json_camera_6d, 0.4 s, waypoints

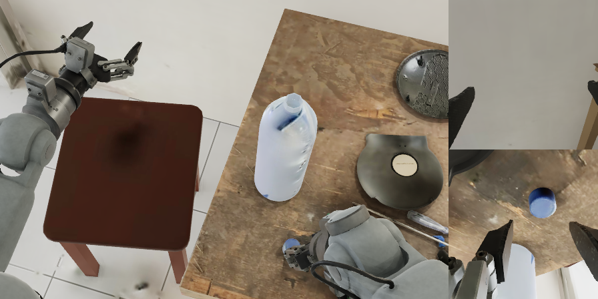R 137 168 1075, -19 10 98, -86 46 -21, 54. L -203 -223 1157, 42 -70 57, 90 39 -18, 100. Camera 1112, 0 -42 -91
{"right": {"position": [0.137, 0.168, 1.075], "rotation": [0.467, 0.884, 0.003, -0.864, 0.457, -0.210], "gripper": 0.054}, "left": {"position": [-0.203, -0.223, 1.157], "rotation": [0.097, -0.593, -0.799, 0.901, 0.393, -0.182], "gripper": 0.100}}

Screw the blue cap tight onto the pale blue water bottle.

{"right": {"position": [0.128, 0.182, 1.116], "rotation": [0.470, 0.883, 0.004, -0.862, 0.460, -0.211], "gripper": 0.053}, "left": {"position": [-0.203, -0.223, 1.157], "rotation": [0.097, -0.593, -0.799, 0.901, 0.393, -0.182], "gripper": 0.100}}
